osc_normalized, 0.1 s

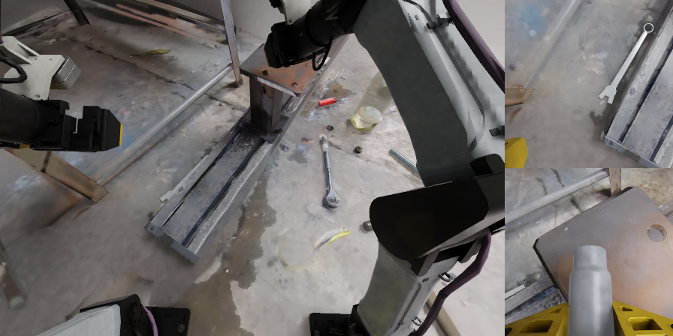R 494 -52 334, 62 39 -68, 51 -86 -3, 23. L 273 276 322, 48 1 -88, 1 -100 -1, 94. Camera 57 -12 577, 53 3 -84, 3 -100 -1

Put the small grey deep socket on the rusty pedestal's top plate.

[0.035, 0.037, -0.015, -0.001, 0.003, 0.000, 1.00, 0.000, 0.000, 0.000, 0.000, 0.000, 0.000, -1.00]
